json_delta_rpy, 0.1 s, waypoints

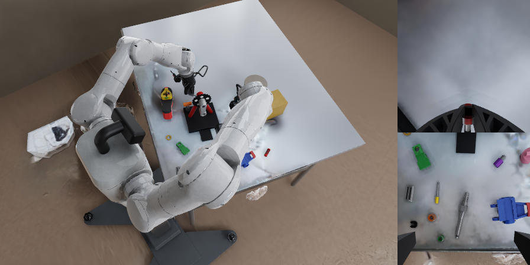R 391 -122 334, -5 21 -98, 94 -32 -12, 89. L 516 328 40, 10 -12 -99, 76 65 0, 17. Camera -6 -449 1199, 30 41 -86, 81 -59 0

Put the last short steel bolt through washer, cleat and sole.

{"right": {"position": {"x": 0.2, "y": 0.1, "z": -0.8}, "rotation": {"roll": 0.3, "pitch": 0.0, "yaw": 0.2}}, "left": {"position": {"x": -0.6, "y": -5.0, "z": 1.2}, "rotation": {"roll": -0.1, "pitch": -0.2, "yaw": -3.6}, "grip": 0.00}}
